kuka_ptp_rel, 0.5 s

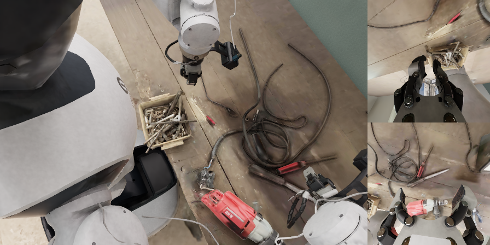R joints -46 -18 72 -114 -15 15 80, 460 -348 220, 55 14 -82, 26 -97 1, 120. L joints -10 -58 1 -112 -7 57 -85, 318 80 148, -3 1 -100, -36 -93 1, 16. Camera 145 -233 775, 14 30 -94, 91 -42 0

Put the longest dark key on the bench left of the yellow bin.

L: PTP_REL {A1 -19.26, A2 -11.23, A3 18.85, A4 -4.66, A5 -47.20, A6 0.02, A7 34.73}
L: GRIP(16.2)
